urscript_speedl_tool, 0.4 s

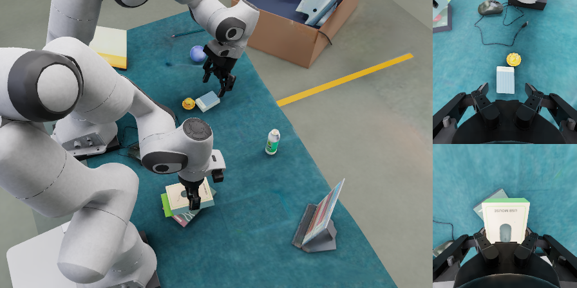R -82 1023 501, -12 99 -4, 27 -1 -96, 79. L -12 1016 937, -38 88 -28, -59 0 80, 85. Camera 1080, 0 83 56, 100 0 0

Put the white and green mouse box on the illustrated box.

speedl(in_tool([0.001, -0.001, 0.015, 0.01, -0.01, 0.00]), a=5) # right
rq_move(18) # right
speedl(in_tool([-0.027, -0.007, 0.044, 0.00, 0.00, 0.00]), a=5) # left
rq_move(0) # left
